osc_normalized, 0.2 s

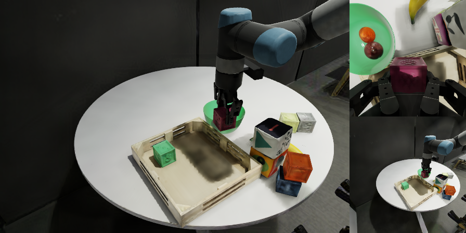R 611 70 141, 0 0 -100, -95 31 0, 48. Camera 208 521 555, 69 -45 -57, -57 -82 -5

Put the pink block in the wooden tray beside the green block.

[0.000, 0.525, -0.193, 0.002, -0.003, 0.195, 0.79]
